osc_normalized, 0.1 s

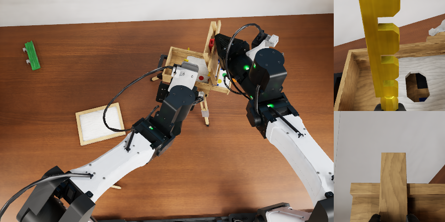R 453 -124 297, 91 38 -18, -6 -29 -95, 17. L 398 -27 214, 91 -23 -35, -28 -95 -11, 8. Camera 27 32 896, 37 -2 -93, -5 -100 0

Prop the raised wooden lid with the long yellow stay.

[0.000, 0.000, 0.000, 0.000, 0.000, 0.000, 1.00, -0.005, -0.016, -0.003, 0.076, -0.026, 0.002, 1.00]
